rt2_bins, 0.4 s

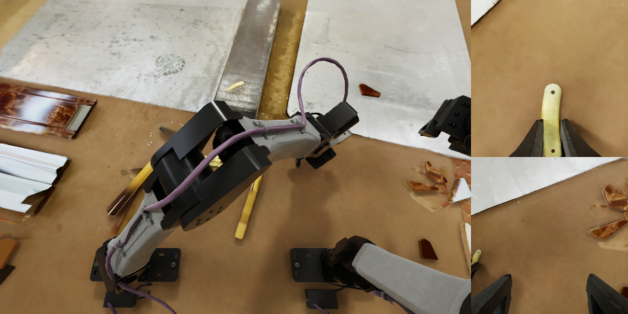R 242 -411 210, 28 -20 -94, -57 -82 0, 54. L 300 -239 15, 25 -41 -88, -85 -53 0, 12. Camera 50 -2 562, 39 0 -92, 0 -100 0

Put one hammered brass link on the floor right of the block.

0 128 128 128 128 128 128 99 130 123 140 121 124 127 186
